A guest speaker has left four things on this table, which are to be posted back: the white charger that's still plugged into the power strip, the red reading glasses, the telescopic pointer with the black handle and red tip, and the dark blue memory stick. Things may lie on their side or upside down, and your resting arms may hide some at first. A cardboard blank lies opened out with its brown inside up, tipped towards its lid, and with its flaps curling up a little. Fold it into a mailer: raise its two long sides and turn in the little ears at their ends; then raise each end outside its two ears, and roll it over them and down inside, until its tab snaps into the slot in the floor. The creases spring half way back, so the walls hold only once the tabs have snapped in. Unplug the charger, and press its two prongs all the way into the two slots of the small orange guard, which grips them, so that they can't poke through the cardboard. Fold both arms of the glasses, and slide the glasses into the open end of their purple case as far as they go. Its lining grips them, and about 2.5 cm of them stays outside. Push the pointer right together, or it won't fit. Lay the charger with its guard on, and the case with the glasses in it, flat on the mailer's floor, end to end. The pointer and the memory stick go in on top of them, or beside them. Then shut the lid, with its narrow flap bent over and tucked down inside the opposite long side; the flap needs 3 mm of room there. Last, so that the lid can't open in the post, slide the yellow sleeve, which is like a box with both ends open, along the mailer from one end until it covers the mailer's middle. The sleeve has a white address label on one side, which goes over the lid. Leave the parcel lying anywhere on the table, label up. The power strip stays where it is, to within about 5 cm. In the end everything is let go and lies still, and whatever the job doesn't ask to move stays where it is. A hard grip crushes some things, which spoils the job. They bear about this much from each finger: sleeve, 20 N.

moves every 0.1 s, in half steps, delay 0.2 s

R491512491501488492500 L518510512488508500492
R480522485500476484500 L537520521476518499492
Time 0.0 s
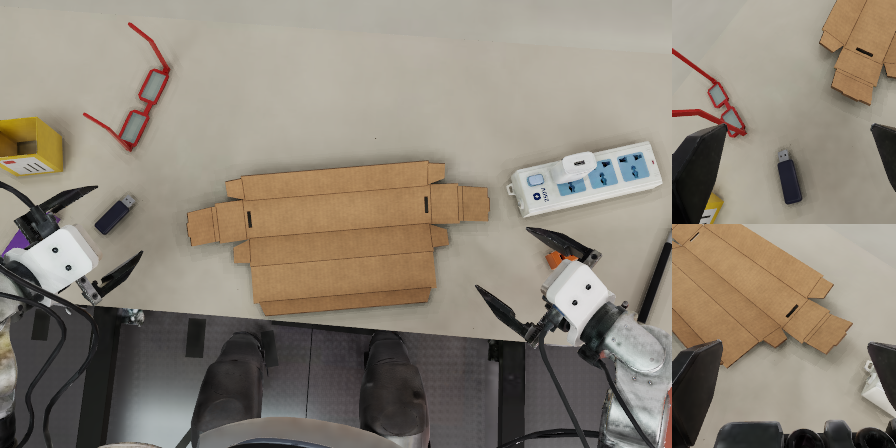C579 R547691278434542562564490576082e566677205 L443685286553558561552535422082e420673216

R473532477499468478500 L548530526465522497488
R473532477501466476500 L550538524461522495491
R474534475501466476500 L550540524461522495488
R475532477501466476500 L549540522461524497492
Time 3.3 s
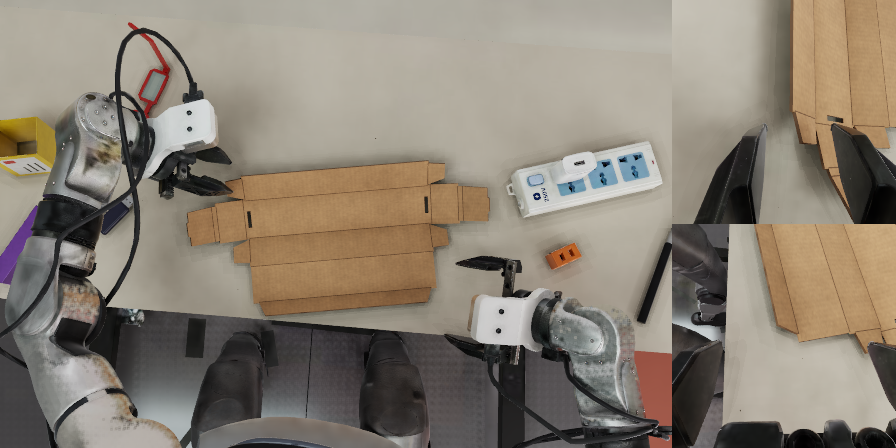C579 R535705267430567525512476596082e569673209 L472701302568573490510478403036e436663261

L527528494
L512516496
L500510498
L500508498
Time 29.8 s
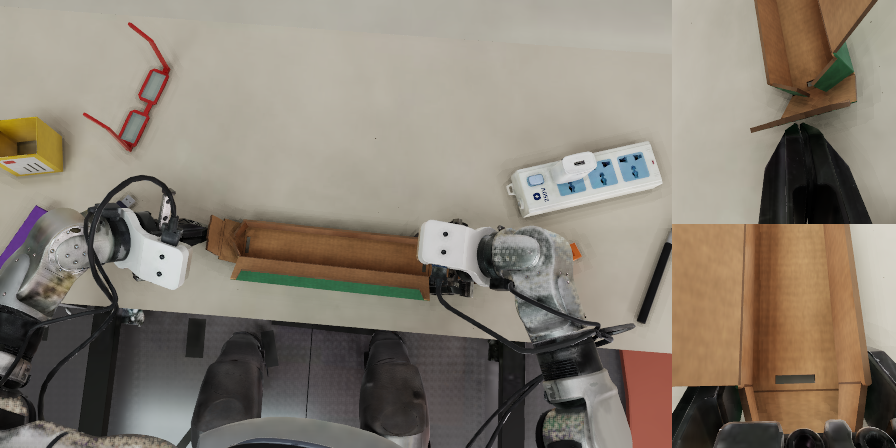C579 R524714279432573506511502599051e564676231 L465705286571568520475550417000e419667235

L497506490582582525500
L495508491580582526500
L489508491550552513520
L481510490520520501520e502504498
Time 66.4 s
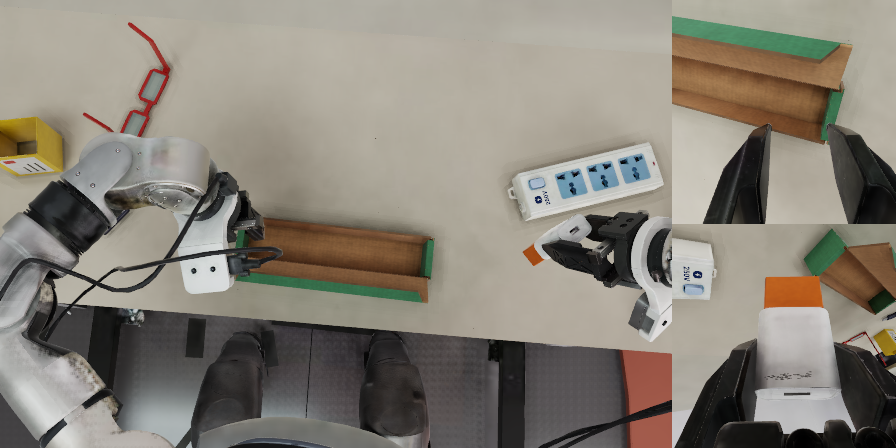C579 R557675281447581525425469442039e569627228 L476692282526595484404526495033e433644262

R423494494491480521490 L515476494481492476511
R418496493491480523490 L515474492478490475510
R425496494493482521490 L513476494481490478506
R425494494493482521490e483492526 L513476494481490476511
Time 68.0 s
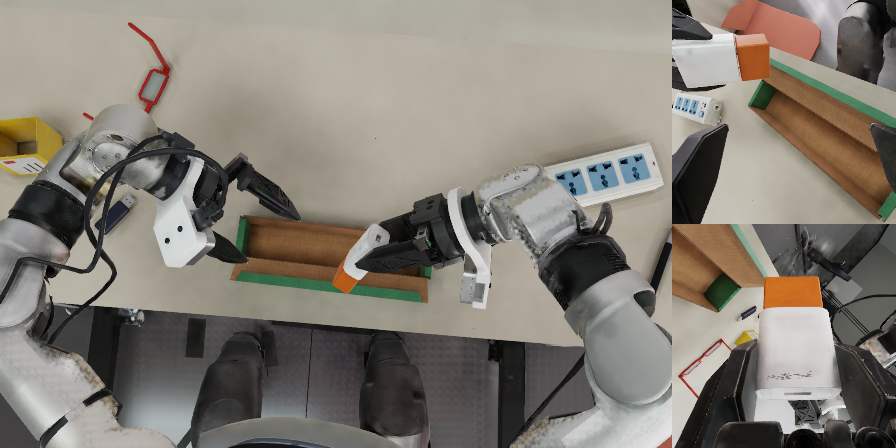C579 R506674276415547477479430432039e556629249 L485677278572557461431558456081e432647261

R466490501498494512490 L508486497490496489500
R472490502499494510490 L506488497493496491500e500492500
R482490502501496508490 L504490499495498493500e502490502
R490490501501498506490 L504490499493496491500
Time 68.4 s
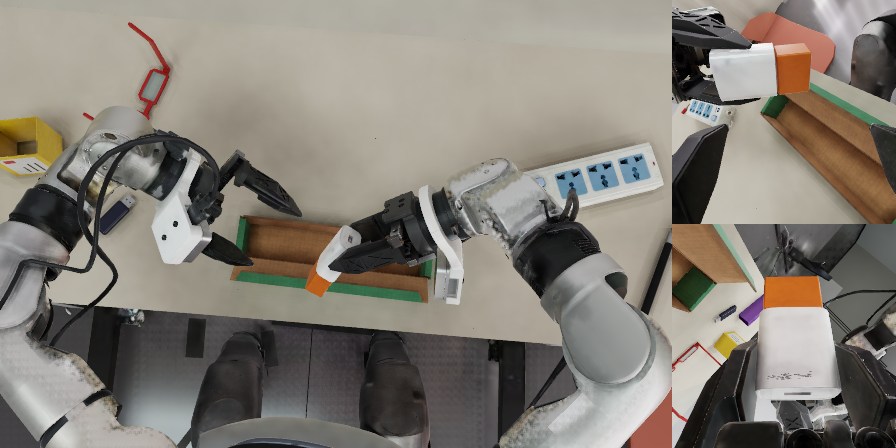C579 R500674275413541472487427433039e553630252 L486675278577549460436559451081e432648261

R494492501 L506488497488494487500
R494494501 L508482497486492484500
R494494501 L508482497486492484500
R496494503 L506486499488494487500
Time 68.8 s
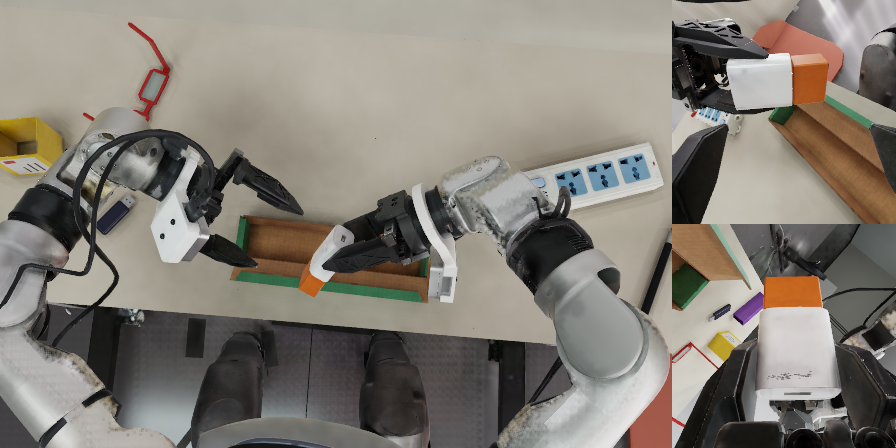C579 R498674275413539471489426433039e553631253 L487673277580543459441561447081e432647261

R496494503 L504492499493496493500
R498496500 L502496500495498495500
hold
hold
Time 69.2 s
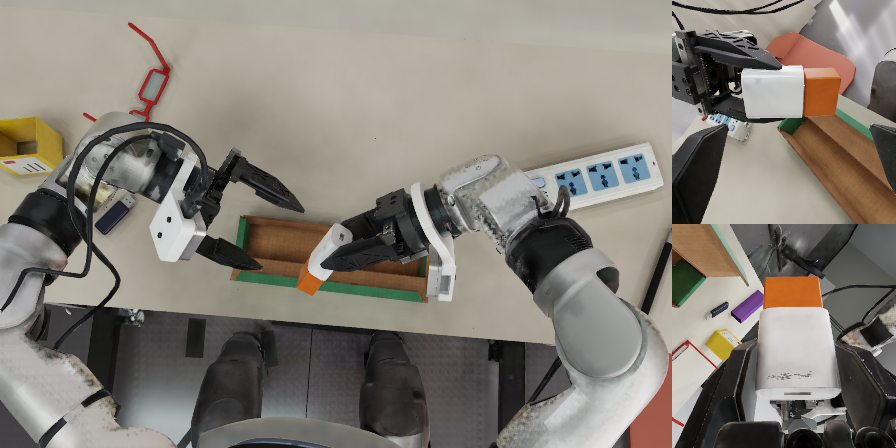C579 R498673275412538471490426433039e552631253 L488671277584537459445561443081e431648260

hold
hold
hold
hold
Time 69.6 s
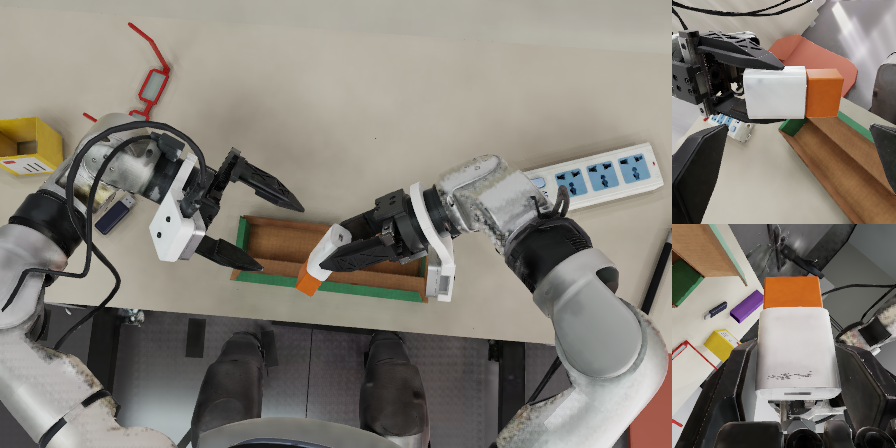C579 R498673275412538470491426433039e552631253 L488671277584535459447561442081e431648260

hold
L515506494500498502500
L531510488
L525512489
L523512489
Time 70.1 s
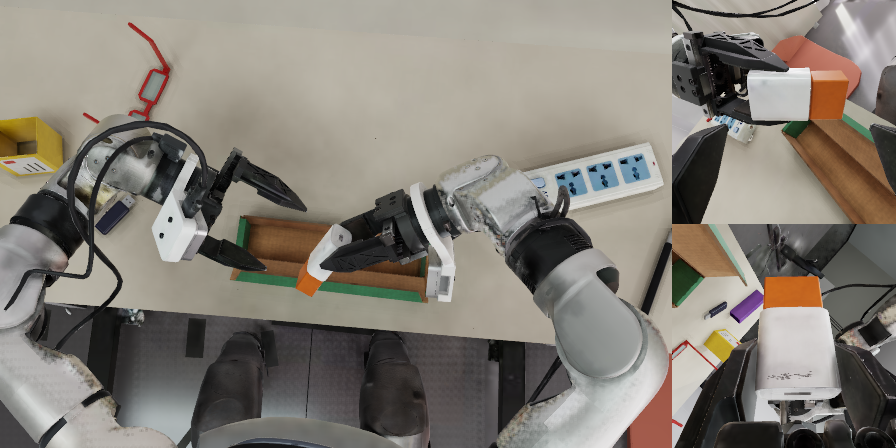C579 R498673275412538470491426433039e553631253 L488670277585534460448562441081e431648260

L525512491
L527512488
L517510494
L513508494503498504500
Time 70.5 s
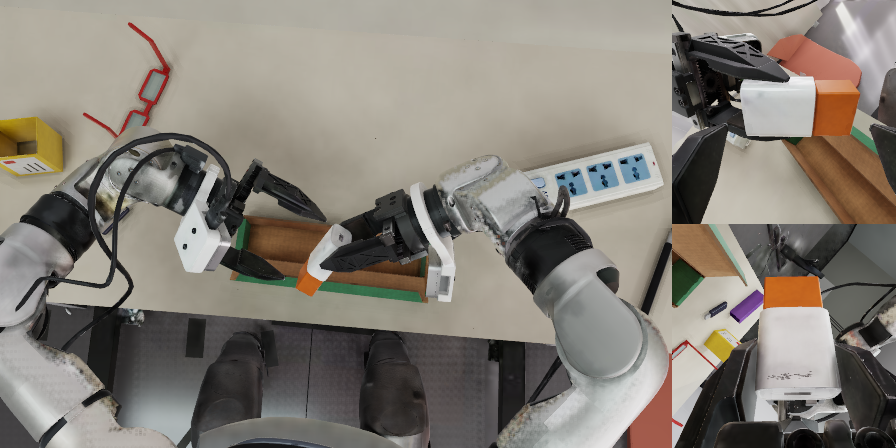C579 R498673275412538470491426433039e553631253 L494672275585534460448561440081e432648261

L513506494
L515508492
L513508494
L515508494
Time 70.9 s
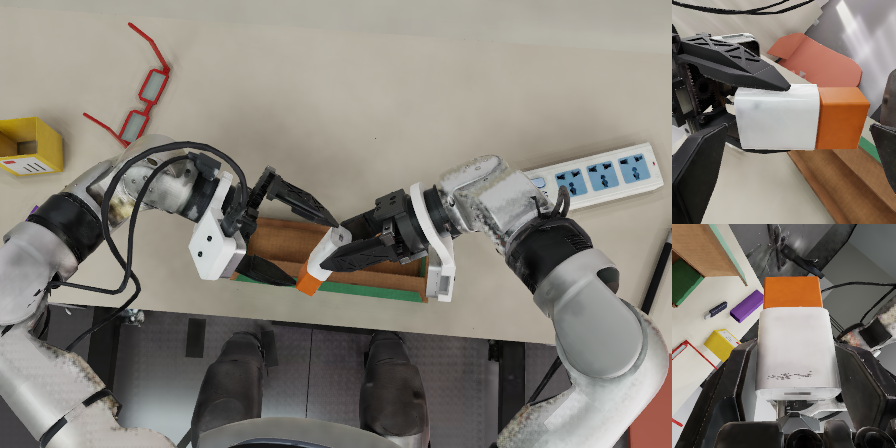C579 R498673275412538470491426433039e553631253 L496674273585535461448561440081e432647261

L513506494
L507504495
L504502497
hold
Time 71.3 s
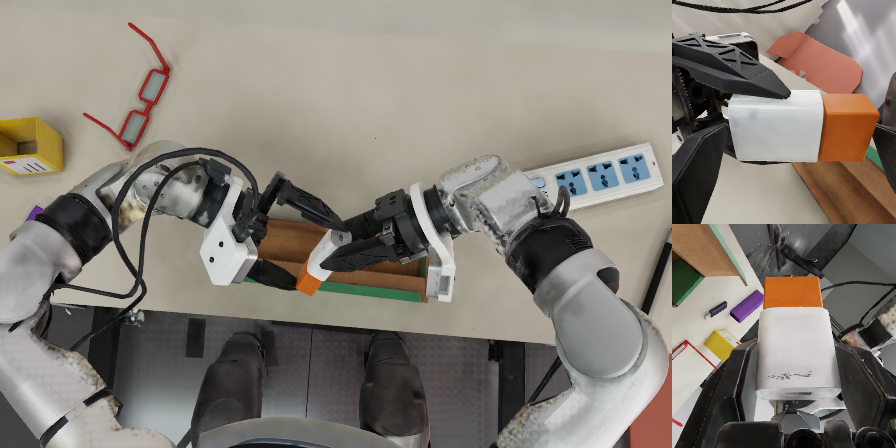C579 R498673275412538470491426433039e553631253 L499675273585536461448560440081e433647262

hold
L500502500502500502477
L500502500502500502477
L500502500500500502487
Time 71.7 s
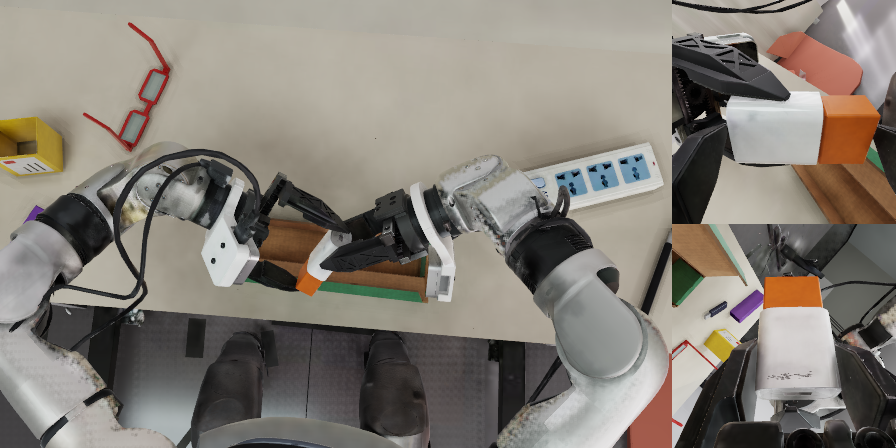C579 R498673275412538470491426433039e553631253 L499675272585536462448561440076e433647262

L500502498500500502488
L500502498500500500488
L500502498500500500488
hold
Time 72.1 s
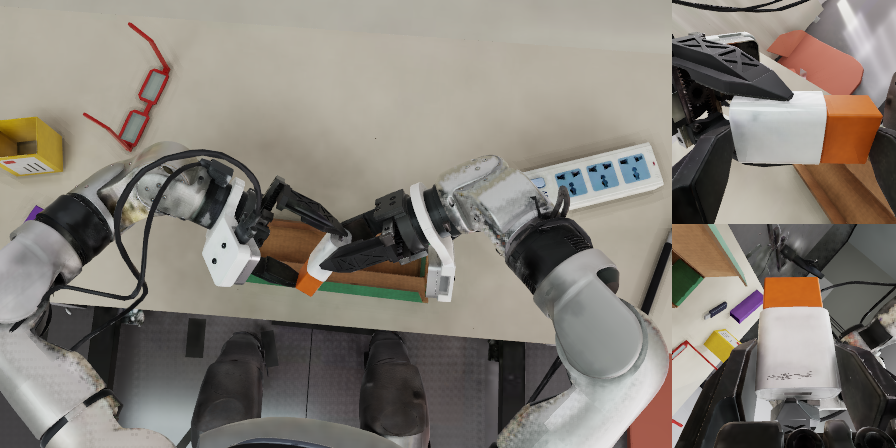C579 R498673275412538470491426433039e553631253 L499675273585536462448561440070e433647262

hold
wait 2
R500500502500500500514
R500500502500500500514
R500502500500500500510
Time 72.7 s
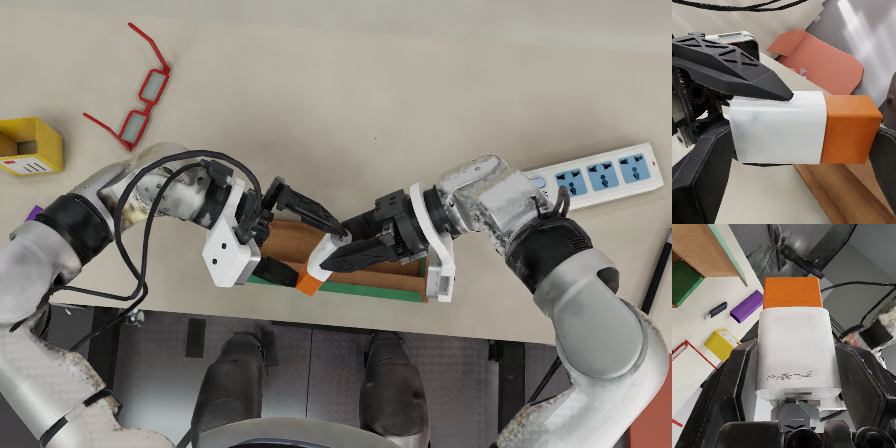C579 R498673275412538470491426433041e553631253 L499675272585536462448561440070e432647261

L501496504
L501496504
L501496504
L502496502
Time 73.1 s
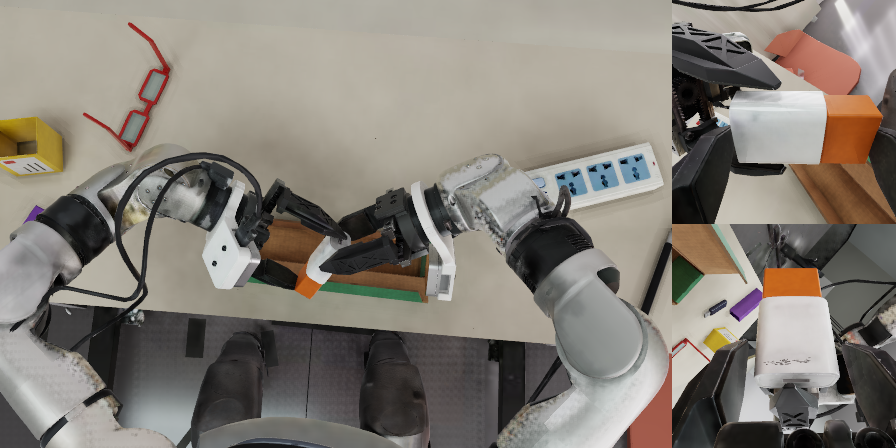C579 R498672275412538471491427433052e553631253 L499675272585537461447560441070e432647261

R525490509
R553480517
R574474524
R559482518
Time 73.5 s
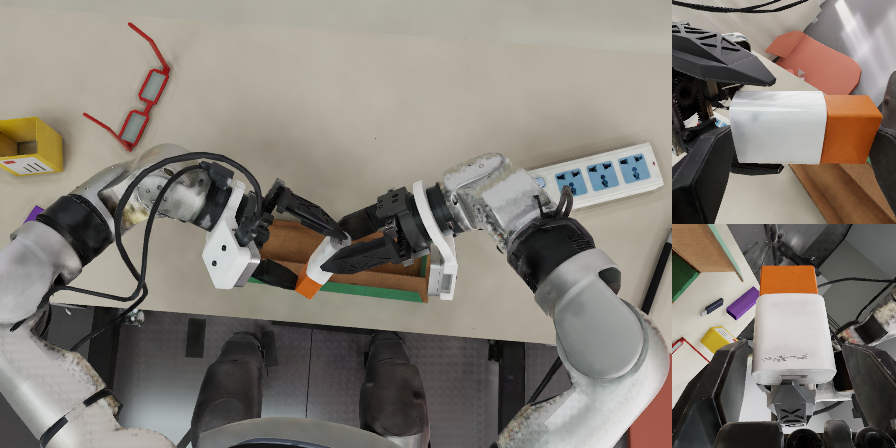C579 R499671276412536470492426433052e553631252 L499675272585536461447560440070e433647262

R558496514493516495500 L505500509510506511490
R564508512487528496500 L510500515519510522490
R572514511481538496500 L511504521526514531490
R570518509479538497500 L511508521527514535490
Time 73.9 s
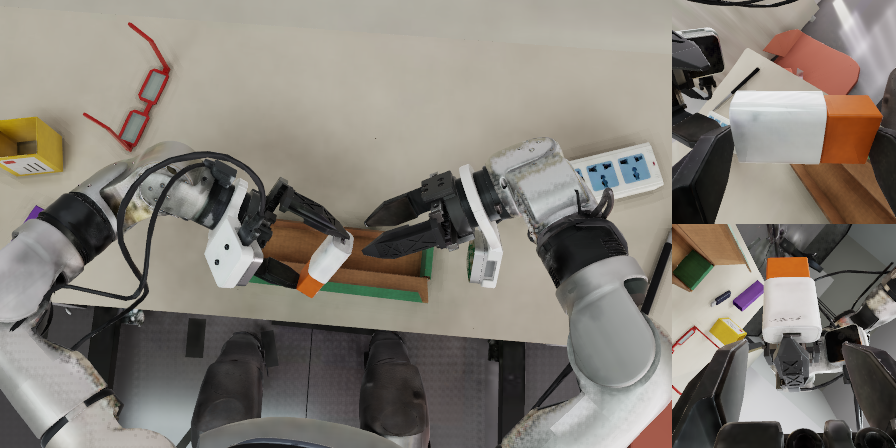C579 R510668279410536474489425435052e555630250 L500675272583539461444561443070e434646262

R566516511479540497500 L513510522527512535490
R564518512479540497500 L513510524529512534490
R562518512477540497500 L515516524529512534490
R560518512477540497500 L518518526529512534490
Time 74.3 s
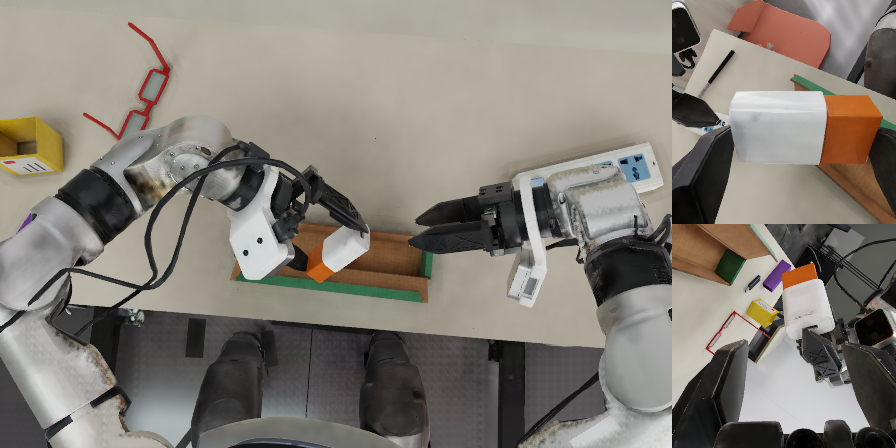C579 R522670281407536491474420447052e561631246 L503675276570560462429557459070e440642266

R556518513477542497500 L515528524529510534490
R554518511477542497500 L511534525529510534490
R550518511478542499500 L507544521529510534490
R546518512478542499500 L507546519529512534490
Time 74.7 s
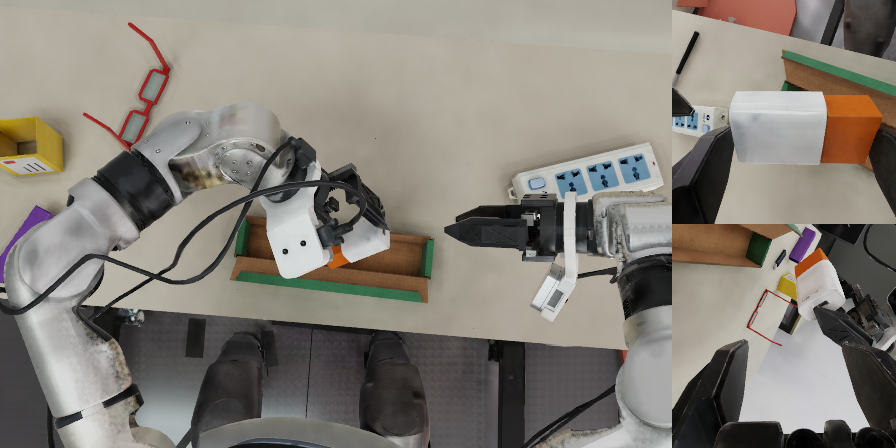C579 R531672283408537509462415464052e564631242 L507678278554578467416548475070e448638268

R542518513478542499500 L504548518531512534490
R538518511478542499500 L506548515531510534490
R536518511478540499500 L506548515533510534490
R532518510478540499500 L508548513531512536490
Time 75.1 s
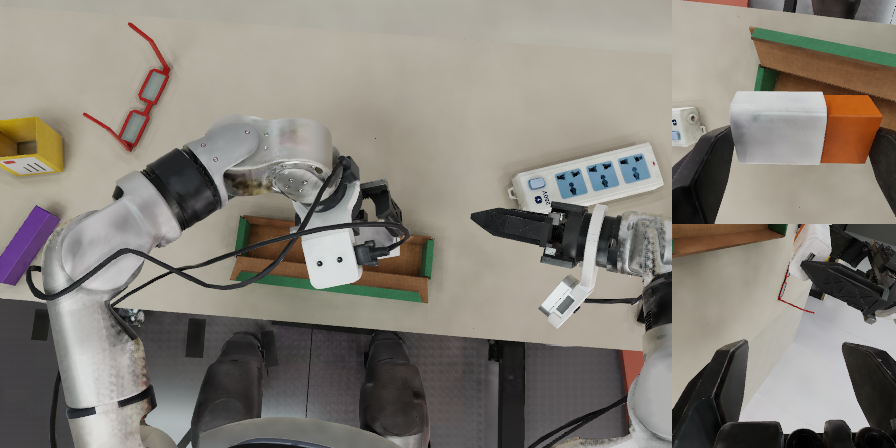C579 R538674286413540527455412484052e566632240 L510686280535591476406534490070e456637270

R528516510478538499500e512506482 L510546515531510532490
R521514509482534500500 L508538517528508529490
R513508508486526502500 L503530522525504523490
R507504505492516501500 L498516518518502516490
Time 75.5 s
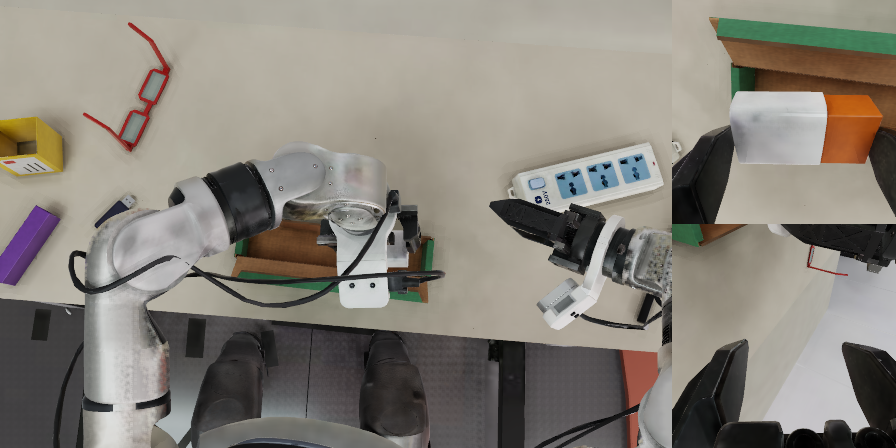C579 R544677288422546542452413506052e567632237 L513694279516598489401517503070e465636270

R504504503492514501500 L496512519516500514490
R506508501492514501500 L498510516514502512490e516510500
R508506503492514501500 L500514516514504514490e520512499
R508508503492514501500 L502512518516502512490
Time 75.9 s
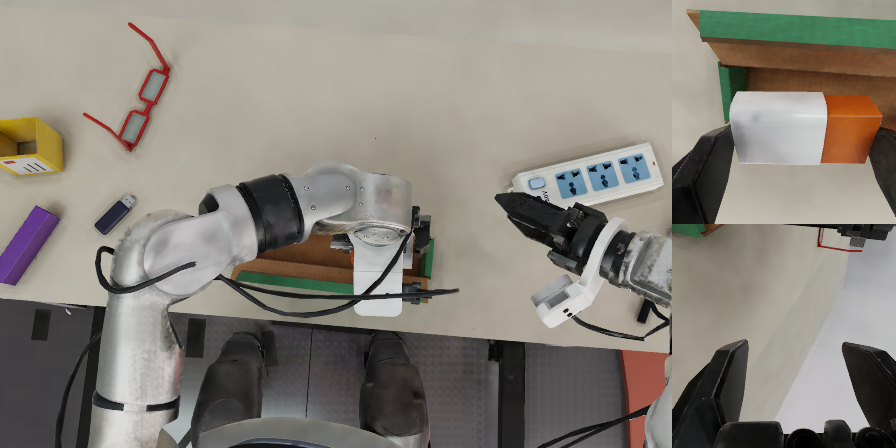C579 R545677289426548548453413515052e568632235 L514698279508600496401508507070e470637270

R508506503492514501500 L504512516516502512490
R508506503492514501500 L502512516514502512490
R506506501494510501500 L496508519512500511490
R504504499496506501500 L492502519509500507490
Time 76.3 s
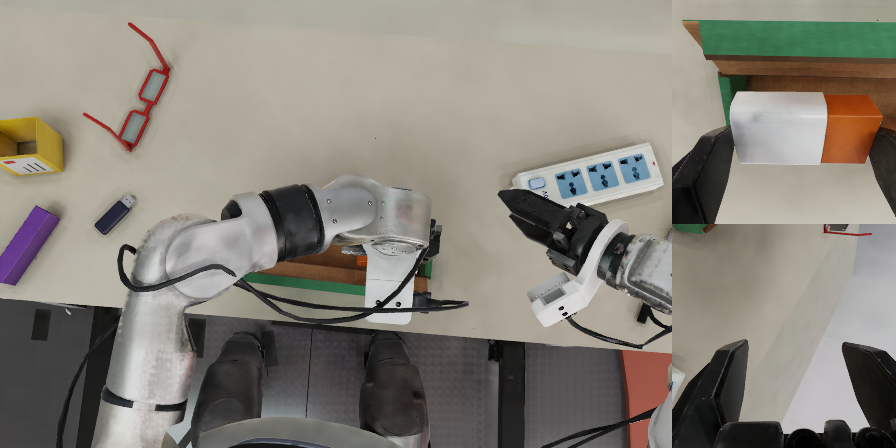C579 R546678290430550551454414522052e569632234 L516700279503600500401503510070e474639269

R502504498 L490500515507498505490
L492500513507500505490
R502504498 L492500513507500505490
R502502500 L492500513507500505490
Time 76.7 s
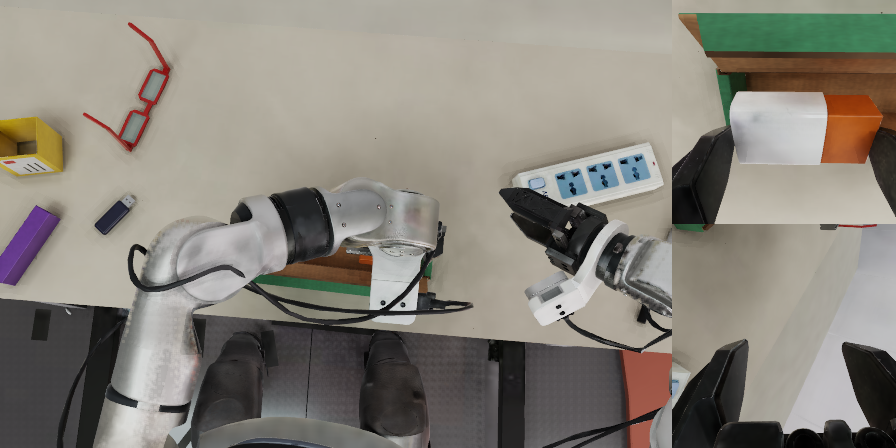C579 R546678290432551552455414525052e569631234 L517701280501600502401501510070e475639269

L493500511506498503490
L497500506
hold
hold
